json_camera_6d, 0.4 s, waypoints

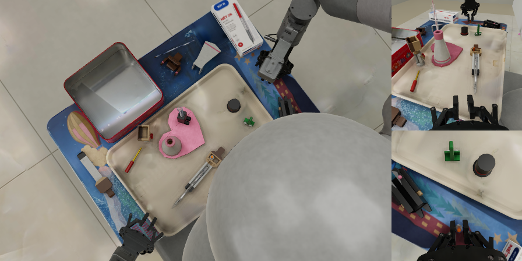R 186 -138 1253, -22 58 79, -90 -43 7, 12. L -111 215 1158, 48 -75 46, 86 50 -8, 15. Camera 1241, 0 -16 -99
{"right": {"position": [0.186, -0.138, 1.253], "rotation": [-0.374, 0.695, -0.614, -0.902, -0.427, 0.065], "gripper": 0.012}, "left": {"position": [-0.111, 0.215, 1.158], "rotation": [0.174, -0.436, -0.883, 0.862, 0.500, -0.078], "gripper": 0.015}}

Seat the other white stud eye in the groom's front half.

{"right": {"position": [0.186, -0.137, 1.254], "rotation": [-0.370, 0.692, -0.620, -0.902, -0.427, 0.061], "gripper": 0.003}, "left": {"position": [-0.111, 0.215, 1.158], "rotation": [0.173, -0.436, -0.883, 0.863, 0.499, -0.078], "gripper": 0.014}}
